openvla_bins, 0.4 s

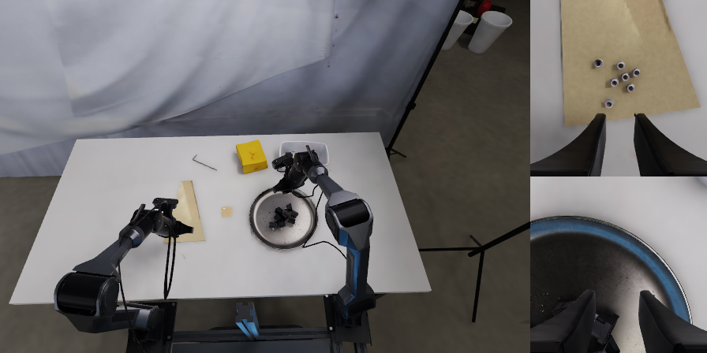R 87 45 1089, -18 42 89, 85 -39 35, 32. L -313 187 999, 3 31 95, 99 9 -6, 20. Camera 1026, 0 -53 -85

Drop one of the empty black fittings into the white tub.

119 139 124 123 116 111 82 135 133 109 157 137 131 53
